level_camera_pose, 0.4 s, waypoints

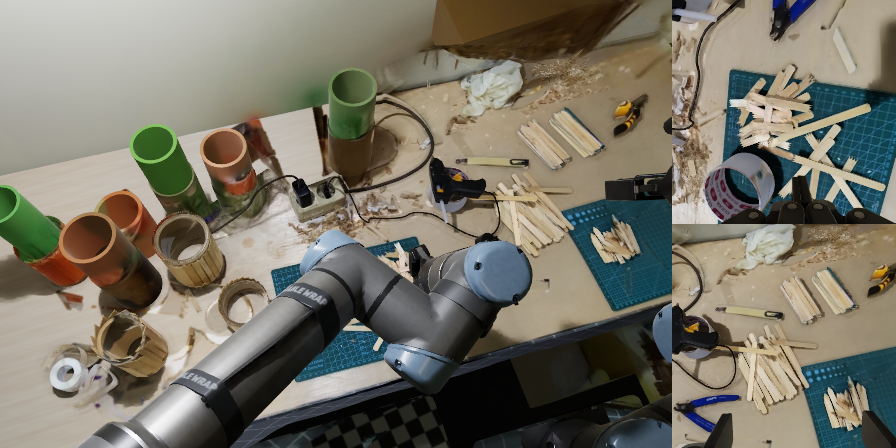R 448 703 394, -4 88 48, 100 -1 9, 87. L 138 871 293, -16 95 26, 36 30 -88, 0. Camera 1010, 0 90 43, 100 0 0
R612676348496588548600499509087 L535718323484595526536530412000

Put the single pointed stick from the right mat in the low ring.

R612676348496588548600499509088 L553733326512595527568512428037
